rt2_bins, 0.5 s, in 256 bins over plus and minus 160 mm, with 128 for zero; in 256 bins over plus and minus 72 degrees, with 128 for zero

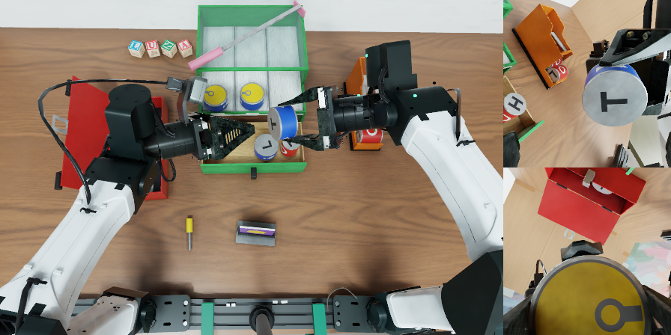R 340 -38 254, 7 90 -42, -85 -17 -50, 60. L 326 51 257, 32 -92 -22, -49 -36 80, 94. Camera 72 39 785, 32 -2 -95, 0 -100 3

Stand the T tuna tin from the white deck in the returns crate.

0 129 127 128 128 128 128 205 123 128 111 128 134 128 1
